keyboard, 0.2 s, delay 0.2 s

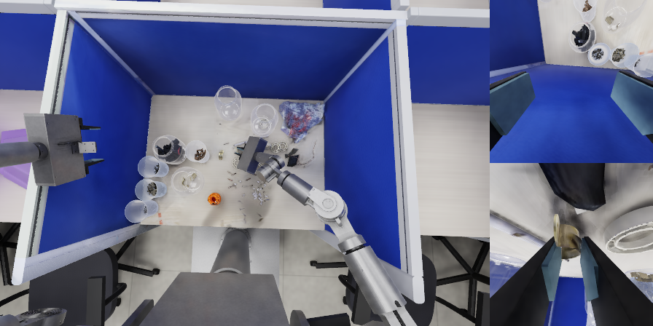R -27 956 167, -51 81 28, -38 7 -92, 20. L -420 561 118, 3 96 29, -1 29 -96, 82. Camera 982, 0 99 12, 100 0 0

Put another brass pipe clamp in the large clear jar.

R> a19 r38 s7 j2 x13
